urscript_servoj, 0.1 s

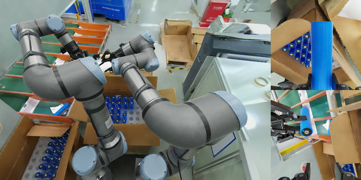R joints -63 -93 -101 -55 140 47, 461 159 502, -15 79 -60, -24 -62 -75, 45. L joints -53 -112 -66 -122 75 -20, 527 302 432, -24 -50 -83, 88 -48 3, 34. Camera -124 -67 1063, 62 4 -79, 10 -99 3
servoj([-1.0943, -1.6196, -1.7692, -0.9585, 2.4477, 0.8168]) # right
rq_move(125) # right
servoj([-0.9336, -1.9593, -1.1507, -2.1371, 1.3168, -0.3529]) # left
rq_move(155) # left

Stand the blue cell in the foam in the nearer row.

servoj([-1.0663, -1.6678, -1.7550, -0.8685, 2.4585, 0.8420]) # right
rq_move(126) # right
servoj([-0.9199, -1.8410, -1.2686, -2.2026, 1.2299, -0.5002]) # left
rq_move(255) # left
